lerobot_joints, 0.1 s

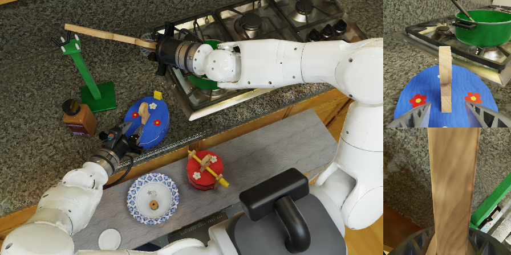R joints 58 -77 -57 -101 -74 2 15, 619 61 331, 83 48 -29, -53 49 -70, 16. L joints -59 -43 100 -113 -105 -33 -21, 496 163 113, 63 -68 -38, -73 -68 0, 34. Camera 1 194 977, 42 -20 -89, -43 -90 0
{"right_j1.pos": 58.2, "right_j2.pos": -77.2, "right_j3.pos": -56.6, "right_j4.pos": -100.8, "right_j5.pos": -74.0, "right_j6.pos": 1.9, "right_j7.pos": 14.8, "right_grip.pos": 19, "left_j1.pos": -58.6, "left_j2.pos": -42.7, "left_j3.pos": 100.4, "left_j4.pos": -113.0, "left_j5.pos": -105.2, "left_j6.pos": -32.7, "left_j7.pos": -20.8, "left_grip.pos": 41}

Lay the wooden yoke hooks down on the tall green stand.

{"right_j1.pos": 53.6, "right_j2.pos": -87.7, "right_j3.pos": -56.7, "right_j4.pos": -91.9, "right_j5.pos": -80.2, "right_j6.pos": 2.4, "right_j7.pos": 20.9, "right_grip.pos": 0, "left_j1.pos": -58.6, "left_j2.pos": -42.6, "left_j3.pos": 100.3, "left_j4.pos": -113.0, "left_j5.pos": -105.2, "left_j6.pos": -32.7, "left_j7.pos": -20.9, "left_grip.pos": 41}
